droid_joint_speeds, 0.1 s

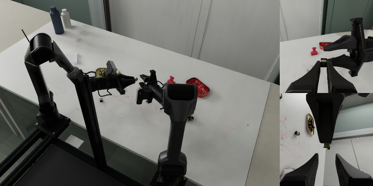R joints 27 103 -36 -42 -57 -59, 320 -3 156, 48 86 -18, 27 5 96, 34. L joints -45 94 -20 -2 -59 -8, 292 38 161, 75 -64 -18, -64 -77 8, 12. Camera -400 -388 925, 60 33 -72, 49 -87 0

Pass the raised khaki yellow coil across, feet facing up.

[0.00, 0.00, 0.00, 0.00, 0.00, 0.00, 0.66, 0.01, 0.02, 0.01, 0.05, -0.04, -0.04, 0.94]
